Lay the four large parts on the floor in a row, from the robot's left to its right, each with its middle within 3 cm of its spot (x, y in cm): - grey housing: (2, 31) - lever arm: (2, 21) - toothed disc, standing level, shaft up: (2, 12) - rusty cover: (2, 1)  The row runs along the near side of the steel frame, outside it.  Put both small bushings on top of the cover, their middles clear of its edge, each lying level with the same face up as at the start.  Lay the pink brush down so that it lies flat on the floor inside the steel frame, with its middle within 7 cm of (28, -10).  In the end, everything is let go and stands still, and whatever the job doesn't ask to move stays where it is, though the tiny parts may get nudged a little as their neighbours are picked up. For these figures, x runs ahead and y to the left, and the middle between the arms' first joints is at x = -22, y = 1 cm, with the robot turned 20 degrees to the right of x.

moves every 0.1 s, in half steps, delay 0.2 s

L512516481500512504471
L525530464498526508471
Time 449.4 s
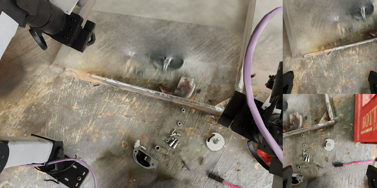C565 R557623289523588541586502448090 L460622347523589540586500450090

L535542446498538513483
L539538441503544512500
L541538440504546514500
L539540441505546513500
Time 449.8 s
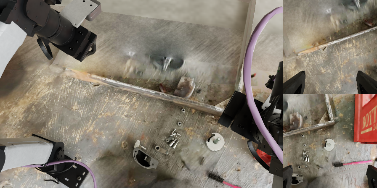C565 R557623289523588541586502448090 L465630339524592532577501437061

L540542446504546514500
L538544447504546514500
L538542447505546513500
L540542446504546511500
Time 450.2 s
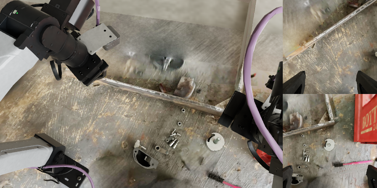C565 R557623289523588541586502448090 L472638328524594524559505419061

L540540446504546511500
L541540447504546511500
L540544446503544512500
L538546447503544512500
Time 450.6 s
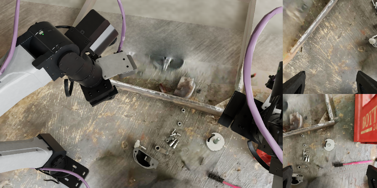C565 R557623289523588541586502448090 L478646318523596516536508407061

L540546446503544512500
L541548447501544513500
L542550446501544513500
L542552446501544513500
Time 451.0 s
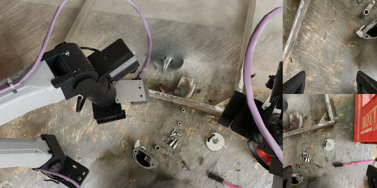C565 R557623289523588541586502448090 L484654307519598510511508401061

L542552446501544513500
L542552446498544513500
L542550446498544513500
L541552445498546513500
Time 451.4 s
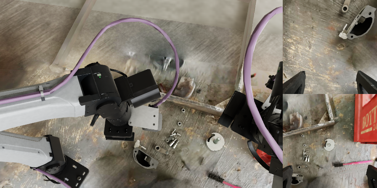C565 R557623289523588541586502448090 L491662298513599505486507401061

L541552440498546513500
L538552442498546513500
L527536460498532508500
L524530469499528505500
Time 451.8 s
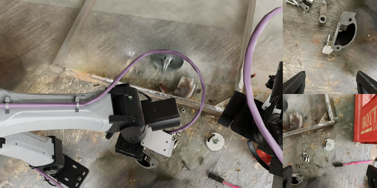C565 R557623289523588541586502448090 L497671288505600502463504407061

L523526472498526504500
L521528469497528507500
L520524472497524507500
L515520479498516504500
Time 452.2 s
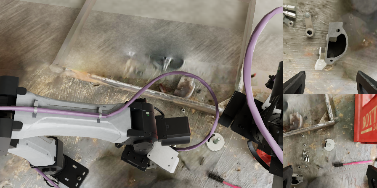C565 R557623289523588541586502448090 L500677284501600501451502413061

L514514485497510499500
L511512487496506498500
L506514487
L499520487
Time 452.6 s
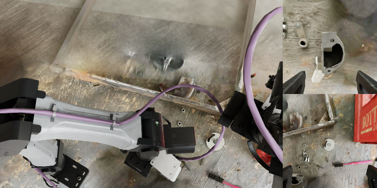C565 R557623289523588541586502448090 L502680282501600501446502416061

L495524487498504504500
L493520488498504504500
L494514490
L495508491
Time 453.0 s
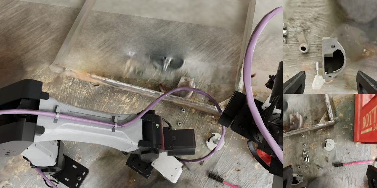C565 R557623289523588541586502448090 L502682281502600501445502417061

L493506492
L493506492497502507500
L491506493497502507500
L491506493497502507500
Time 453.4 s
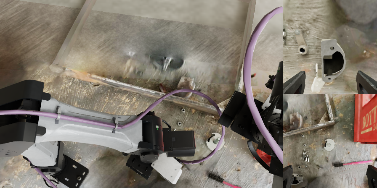C565 R557623289523588541586502448090 L503682281502600501445502417061

L493504492
L493504492
L493504492
L493504492
L493504492
L493504492
L494502494
L495502496
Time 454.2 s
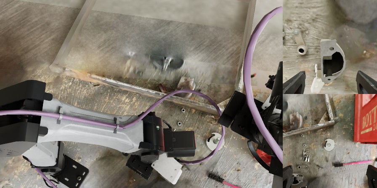C565 R557623289523588541586502448090 L503683281501600500445501417061

L496500498
L496498498
L496498498
L496498498
L496498500
L496498500
L496498500
L496498500
L496498500
L497498499
hold
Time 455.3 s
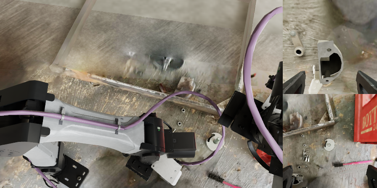C565 R557623289523588541586502448090 L502683280500600500444500417061

hold
hold
hold
L501518502
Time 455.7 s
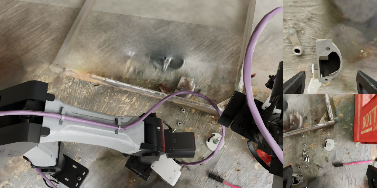C565 R557623289523588541586502448090 L502683280499600500444499417061

L501538502
L501552502
L499556503
L507548503
L511538503500498493500
L511530503500498493500
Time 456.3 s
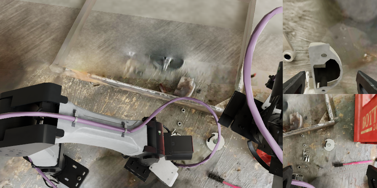C565 R557623289523588541586502448090 L500691280497600499444498417061

L507526503
L505518501500498496460
L504512502501498497460
L501508502501498497460
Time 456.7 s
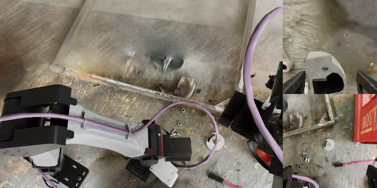C565 R557623289523588541586502448090 L501695280499600500444499417042

L499508503502498499463
L499508503502498499463
L499508503500498500463
L500482504
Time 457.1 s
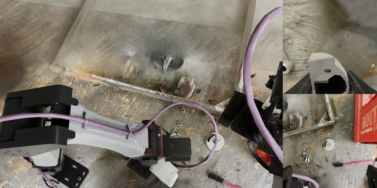C565 R557623289523588541586502448090 L501695280499600500444499417039

L503456505502496499490
L483444518502492499490
L464436529501488495490
L442446544501484495490
L425466554502484499490
L416488558500486504490
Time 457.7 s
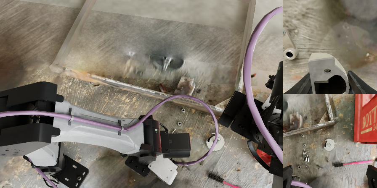C565 R557623289523588541586502448090 L499687283502600500447501415039

L416496558500488504490
L423496558501490502490
L428494559502490499490
L431494560502492499490
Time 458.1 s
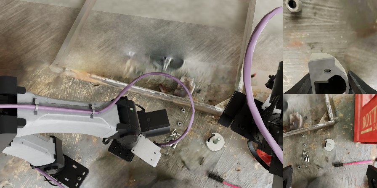C565 R557623289523588541586502448090 L486686293499600499456499410039

L429496561502492499490
L428498559502494499490
L427498558502494499490
L427498553502496499490
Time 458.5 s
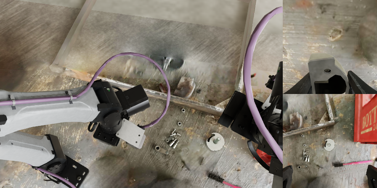C565 R557623289523588541586502448090 L475685303499600499464499407039

L426498551502496499490
L423498546503498501490
L424500544501498502490
L420500538501498502490
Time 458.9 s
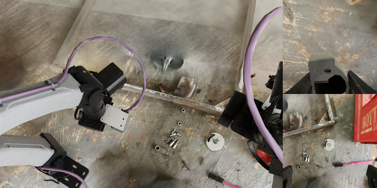C565 R557623289523588541586502448090 L463685313500600499472499404039

L417500536501498502490
L413500526501498502490
L412500520503500501490
L411500511503500501490
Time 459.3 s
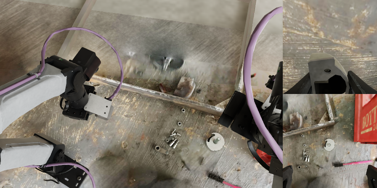C565 R557623289523588541586502448090 L451685320500600499480499402039

L410500505501500502490
L410504498501498502490
L415506490501500502490
L442506488
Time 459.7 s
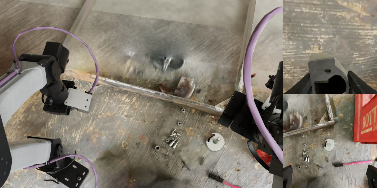C565 R557623289523588541586502448090 L436685322501600499487499401039

L453512488501504502490
L460516491503502501490
L457520491
L464520494503500501490
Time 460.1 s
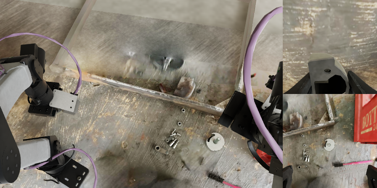C565 R557623289523588541586502448090 L427686320501600498489498401039

L480522498
L491524501
L498524501
L500522500
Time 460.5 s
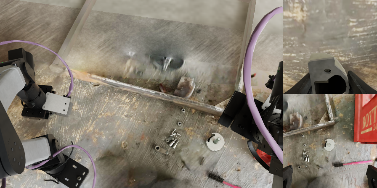C565 R557623289523588541586502448090 L424689320501600498489498401039

L501520502
L501522502
L500518500
L500512500
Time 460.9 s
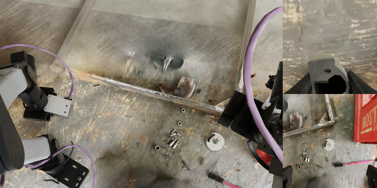C565 R557623289523588541586502448090 L424692320501600498488499401039

L498506501
L500504500
L499504498
L501504497
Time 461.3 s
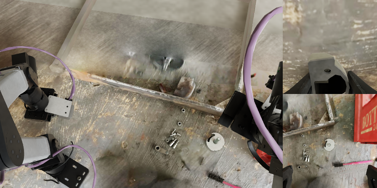C565 R557623289523588541586502448090 L423693320501600499488499401039

L501504497
L501504497
L501504497
L501504497
L501504497
L501502497
hold
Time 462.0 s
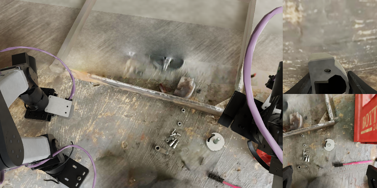C565 R557623289523588541586502448090 L424694320501600499488499401039

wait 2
L500504500
L500510500
L500512500
L500510500
L498508501501498502518
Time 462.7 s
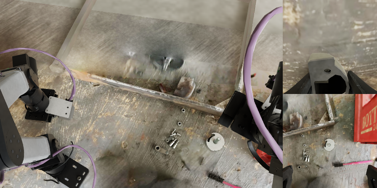C565 R557623289523588541586502448090 L424694319501600499489499401039

L500508500500498500518
L500508500500498500517
L499504498
hold
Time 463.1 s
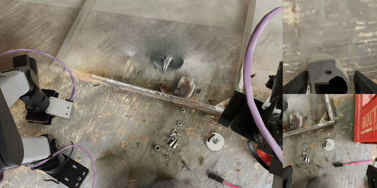C565 R557623289523588541586502448090 L424695320501600500489500401055

hold
hold
L498476501
L499452505
L507426508
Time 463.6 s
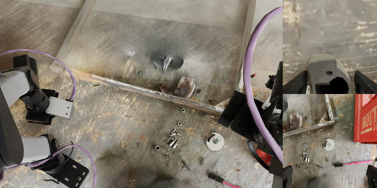C565 R557623289523588541586502448090 L424695320501600500489500401056

L513410511501502502500
L544428499498504501500
L567450488493506500500
L581472479492504498500
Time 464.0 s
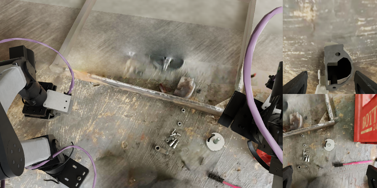C565 R557623289523588541586502448090 L425686323500600503488503401056

L580478482493500500500
L581480487498496501500
L583482490503494501500
L582482488503492501500
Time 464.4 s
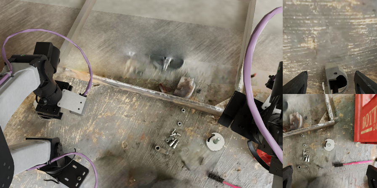C565 R557623289523588541586502448090 L440683320500600498478498403056

L580484489504492500500
L581484487504492500500
L581486484504492500500
L582488481503492498500
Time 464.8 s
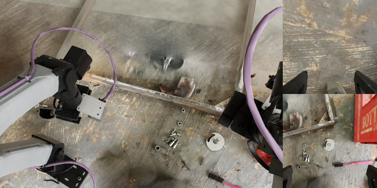C565 R557623289523588541586502448090 L453682316500600498473498404056

L583488483503492498500
L586488483505494497473
L588486484505494497473
L589486481506494494485
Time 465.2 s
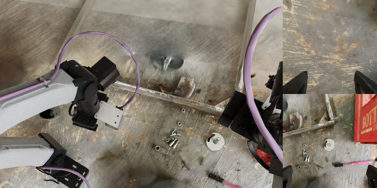C565 R557623289523588541586502448090 L466682310498600497470496405044

L591488480506494494500
L592488478506496494500
L593490477506498494500
L595488476505498492500
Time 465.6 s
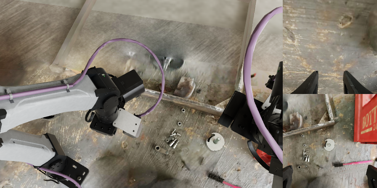C565 R557623289523588541586502448090 L478682304497600498467497406029

L595488476505498492500
L597490475503498493500
L597490475503500493500
L597496475503500493500
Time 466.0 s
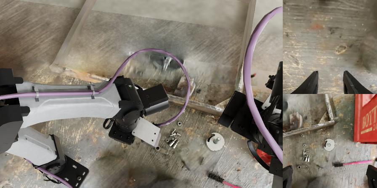C565 R557623289523588541586502448090 L491682299497600498464497407029

L593500477502500492500
L571500486503500493500
L558512491503500493500
L547518493501500495500
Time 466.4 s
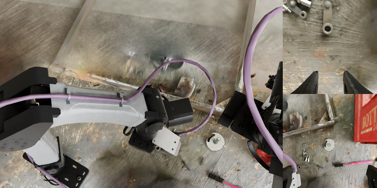C565 R557623289523588541586502448090 L503683294497600499461498408029

L546522496501502495500
L545518497502502492500
L540512497502502492500
L533510497502500492500
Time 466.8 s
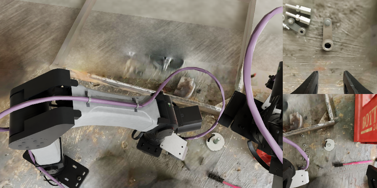C565 R557623289523588541586502448090 L507688293496600499460497408029

L528512497502500492500
L524512497502500492500
L519514496501500495500
L513518495
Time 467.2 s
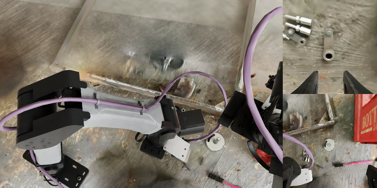C565 R557623289523588541586502448090 L509690292499600499460499408029

L509520495
L505514497
L505508497
L506504499
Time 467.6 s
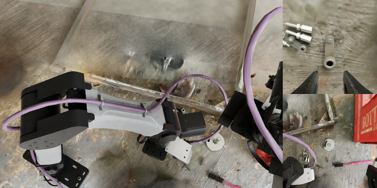C565 R557623289523588541586502448090 L510692292499600499460499408029

L504504500
L503504498
L503504498
L503504498
L503504498
L503504498
L502504499
hold
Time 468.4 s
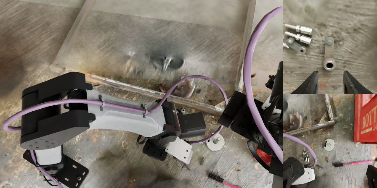C565 R557623289523588541586502448090 L511692291500600499460500408029

hold
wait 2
L501510502
L501516502
L499516503
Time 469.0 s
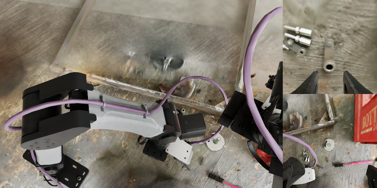C565 R557623289523588541586502448090 L511693291500600500460500408029

L501516502
L504514502
L504512502
L504512502
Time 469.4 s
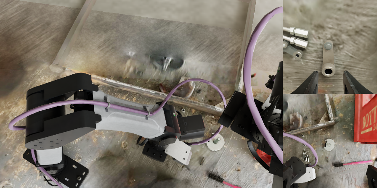C565 R557623289523588541586502448090 L511695291499600499460499408029

L504510502
L504510502
L501510502
L501506502
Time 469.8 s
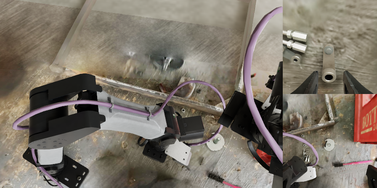C565 R557623289523588541586502448090 L511697291499600499460499408029

hold
hold
hold
hold
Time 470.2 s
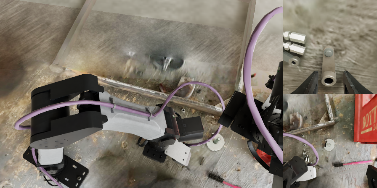C565 R557623289523588541586502448090 L511698291500600499460499408029

hold
L501500502500500500471
L501500502500500500471
L501500502500500500485
L501498502500500500485
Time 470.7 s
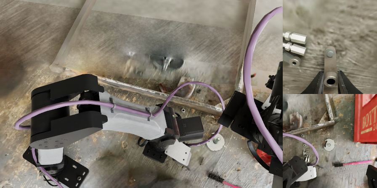C565 R557623289523588541586502448090 L511698291500600500460499408016

L501500502500500500485
L502476503
L503452505
L480442514500496500490
L461434521501494497490
L439442530501492495490
L418460535501490497490
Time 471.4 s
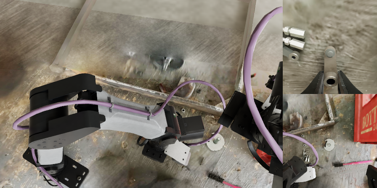C565 R557623289523588541586502448090 L509694292499600499461499408016

L411478535501492502490
L415484533501494502490
L421484531502496499490
L422484533502496496490
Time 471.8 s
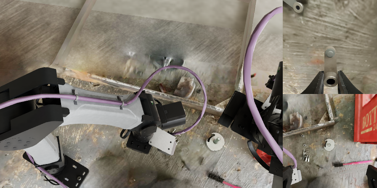C565 R557623289523588541586502448090 L497691296499600499468499405016

L423486535502498496490
L420486534502498499490
L422488533502500499490
L419488532502500499490
